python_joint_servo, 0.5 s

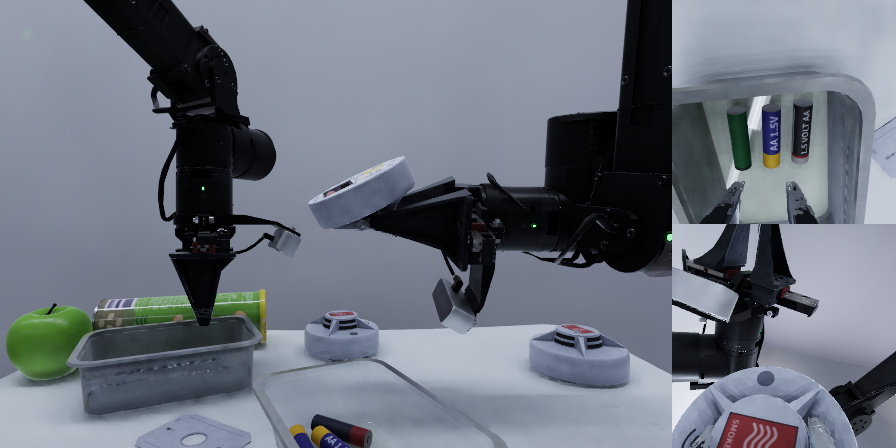R joints 13 125 43 88 -72 172, 344 -58 175, 9 100 3, -98 9 -20, 44. L joints -25 131 103 -62 -2 48, 397 124 77, -2 1 -100, -95 -31 2, 20. Camera -46 -30 183, 100 3 -4, 3 -100 -2
right.servo_j([0.233, 2.176, 0.753, 1.535, -1.262, 3.010])
right.gripper.move(0.044)
left.servo_j([-0.437, 2.280, 1.794, -1.076, -0.027, 0.829])
left.gripper.move(0.020)

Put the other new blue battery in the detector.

right.gripper.move(0.000)
left.servo_j([-0.434, 2.292, 1.757, -1.028, -0.033, 0.829])
